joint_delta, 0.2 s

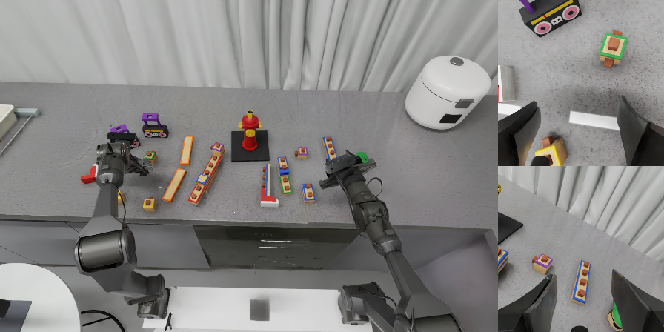R joints 7 60 -40 -1 2 -24, 351 -244 172, 94 12 -32, 26 -87 42, 54. L joints 15 85 -72 5 53 12, 354 405 89, 41 22 -89, 5 -98 -21, 79. Camera -145 11 870, 55 1 -83, 3 -100 0

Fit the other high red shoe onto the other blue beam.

R500500500500500500502 L668544501339438673501
